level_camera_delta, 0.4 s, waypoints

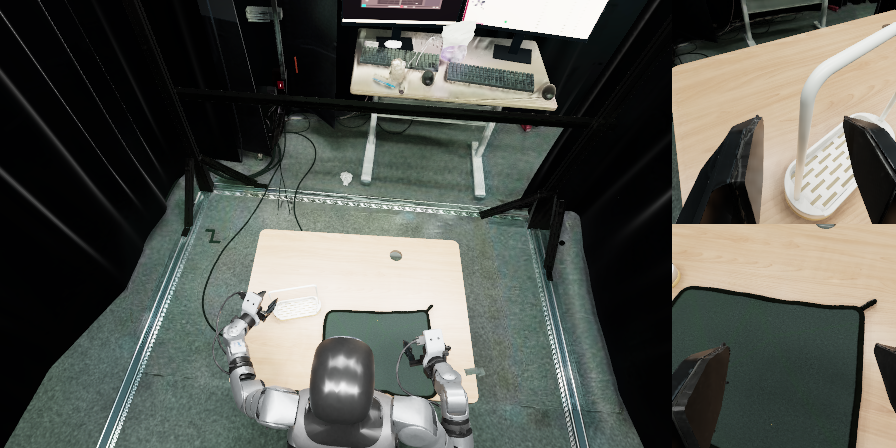R 244 1083 336, -20 60 78, 98 7 20, 80. L -206 1146 493, 47 31 82, 87 -1 -50, 43. Camera 1295, 0 83 56, 100 -1 0

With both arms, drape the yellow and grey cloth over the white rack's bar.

R508517502500500500494 L486501474500501500501
